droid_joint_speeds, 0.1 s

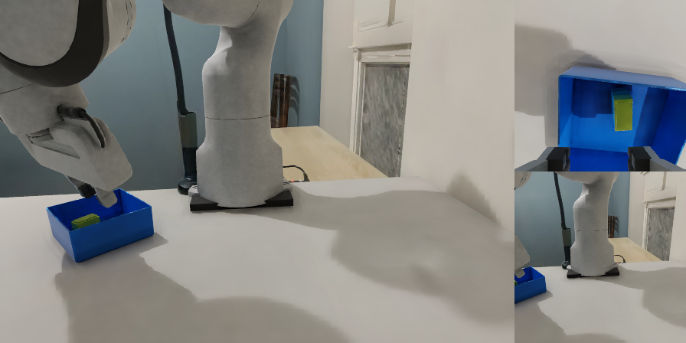R joints -129 -38 98 -166 59 131 -2, 149 -193 73, -22 22 -95, -69 -72 -1, 40. Camera 601 -3 233, -95 5 -30, 6 100 -3

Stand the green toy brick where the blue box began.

[-0.44, 0.00, 0.45, 0.09, 0.15, 0.19, -0.21, 0.46]
